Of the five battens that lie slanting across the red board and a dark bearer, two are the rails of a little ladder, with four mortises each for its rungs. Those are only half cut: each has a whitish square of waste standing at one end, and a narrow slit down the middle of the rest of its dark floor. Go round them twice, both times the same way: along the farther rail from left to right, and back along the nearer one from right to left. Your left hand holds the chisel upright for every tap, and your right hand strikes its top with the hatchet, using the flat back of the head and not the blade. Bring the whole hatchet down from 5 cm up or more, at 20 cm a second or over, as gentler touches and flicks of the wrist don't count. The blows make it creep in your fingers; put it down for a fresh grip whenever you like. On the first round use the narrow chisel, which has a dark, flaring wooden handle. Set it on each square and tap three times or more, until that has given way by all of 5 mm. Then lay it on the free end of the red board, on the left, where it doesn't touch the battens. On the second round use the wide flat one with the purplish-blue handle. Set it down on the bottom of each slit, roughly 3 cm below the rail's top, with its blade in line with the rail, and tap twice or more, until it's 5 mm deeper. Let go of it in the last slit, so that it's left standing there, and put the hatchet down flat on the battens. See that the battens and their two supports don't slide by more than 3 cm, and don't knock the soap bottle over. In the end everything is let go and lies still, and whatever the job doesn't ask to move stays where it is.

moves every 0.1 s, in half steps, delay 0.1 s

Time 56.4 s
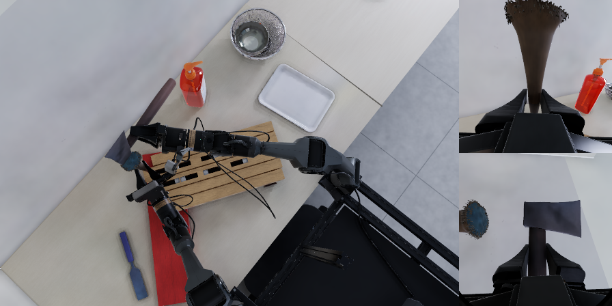C579 R437725306401486509514401502033 L430775294446507584584500554026

R499522498499500496490
R489594498498500479490
R486662497495500465490
R487672499494500463490
R492624498495500474490
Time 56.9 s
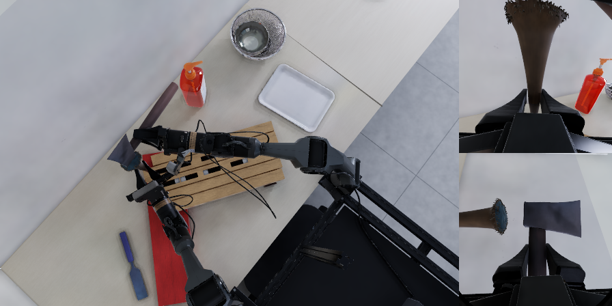C579 R437738307401496510504400502033 L430775294446507584584500554026

R496558498497498488490
R495548496504498488490
R495548496504498488490
R495548496506500487490
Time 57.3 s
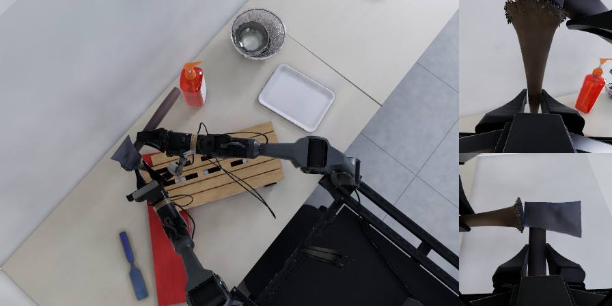C579 R437743307400498510502400506034 L430775294446507584584501554026

R493548497503500486490
R492546496503500486490
R492544496501500487490
R493542497502500489490
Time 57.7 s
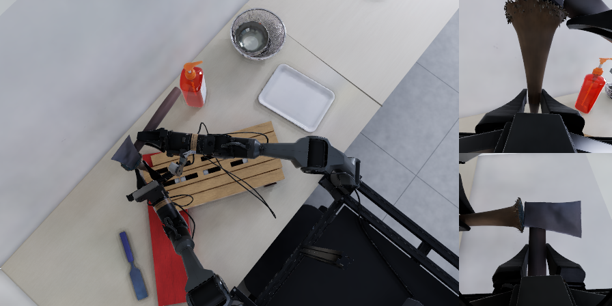C579 R438743307401498510503400505034 L430775294446507584584501554026

R493540497502500489490
R495538496502500489490
R495536496502500489490
R495534496503498491490
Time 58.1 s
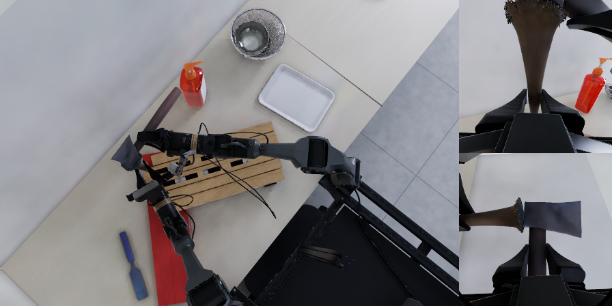C579 R438743307401498510503400505034 L430775294446507584584501554026

R493532497502498492490
R495530496502498492490
R495528496502500492490
R496528498502500492490
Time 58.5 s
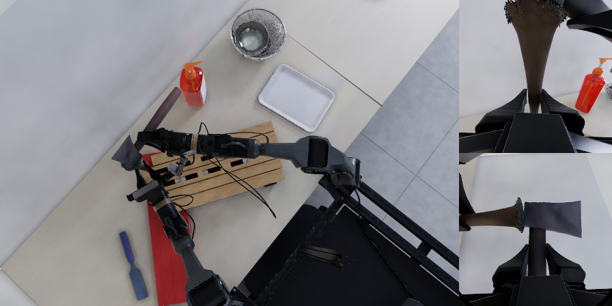C579 R438743307400498510503400506034 L431775294446507584584501554026

R496526498502500492490
R496526498502500492490
R496524498500500493490
R496522498501500494490
R496522498501500494490
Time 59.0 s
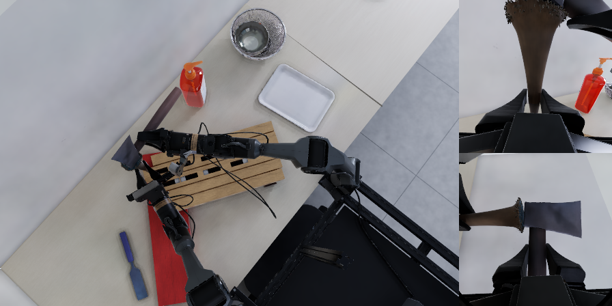C579 R438743307401498510502400505034 L431775294446507584584501554026

R496520498
R496518498
R496516498
R496516498
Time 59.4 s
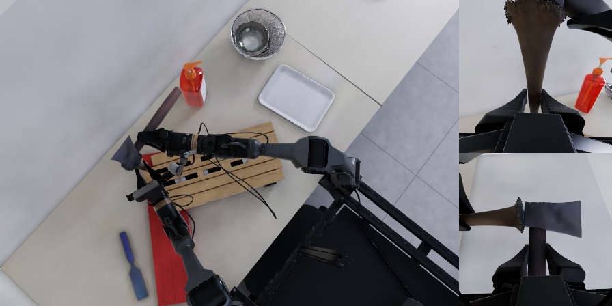C579 R438743307401498510502400505034 L430775294446507584584501554026

R497516499
R497514499
R497514499
R497512499
R497512499
R499512498
R499512498
R497510499
R499510498
R499510498
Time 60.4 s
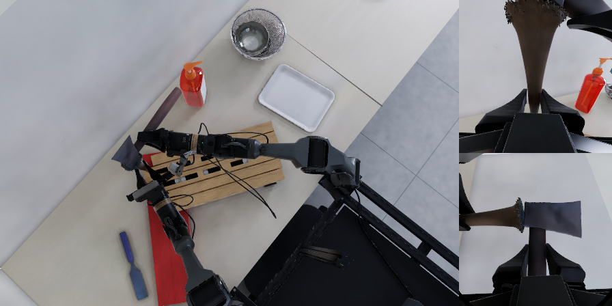C579 R438743307401498510503400505033 L430775294446507584584501554026

R497510499
R499508498
R499510498
R499508498
R499508498
R498490501500500500490
R498472501501500504490
R501444502502500511490
R503416505502500518490 L500498500
R507392507501502523490 L500496500501500502490
R517368510500502532490 L501492502502502503490
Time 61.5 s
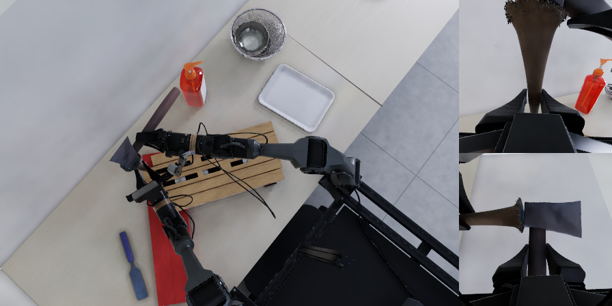C579 R437742307400500509501400503033 L430775294446507584584499554026

R527346515498504537490 L504486502504502507490
R531350518495504539490 L505488504502502506490
R532354519495504539490 L505490504502502506490
R532356519493502541490 L505490504502502506490
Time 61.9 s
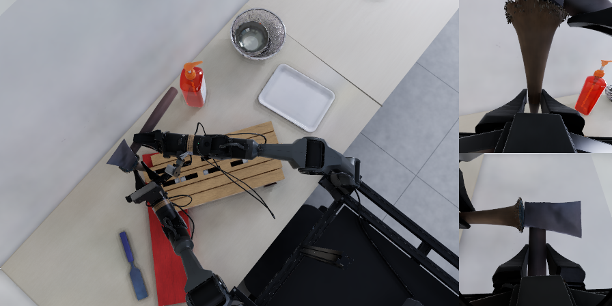C579 R436742306400502509498400500033 L429775294446507584584498555026

R532356519492502539490 L505490504502502506490
R532356519491502540490 L505490504502502506490
R535356520491502540490 L505490504500502507490
R541334521492504546490 L505484504503502508490
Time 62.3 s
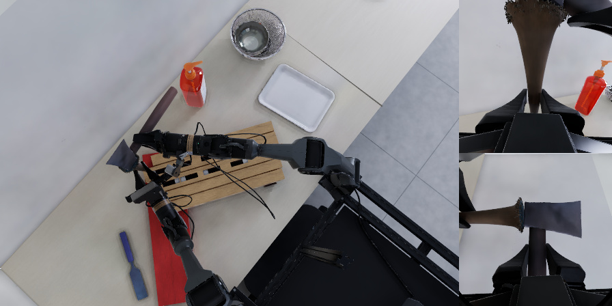C579 R435742306400502509498400500033 L429775294446507584584498555026

R538340518494502545490 L505484504503502508490
R537348516496502544490 L505486504503502508490
R539350515494502545490 L504486502504502507490
R539350512494502545490 L503486501503502505490
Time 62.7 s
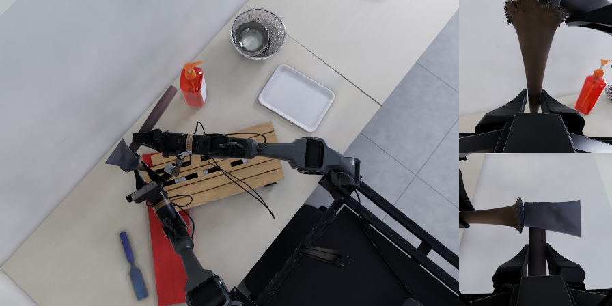C579 R435741306401503509497400500033 L430775294446507584584499554026

R538350510494502545490 L503486501503500505490
R539350512494502545490 L503486501503500505490
R537360509495502542490 L501486502
R533376507498502537490 L500486500
